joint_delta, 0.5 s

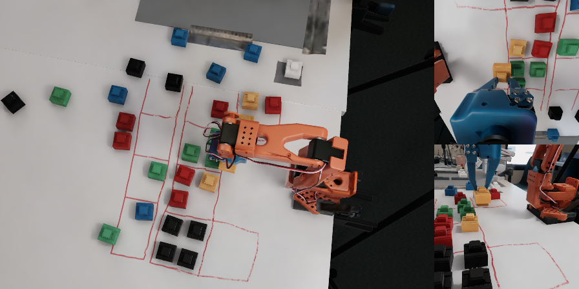R joints 2 -14 20 87 0, 169 -12 82, -2 -3 -100, 100 -8 -2, 15. Camera 150 212 896, 4 -29 -96, -99 -15 0

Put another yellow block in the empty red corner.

R300659338494310485
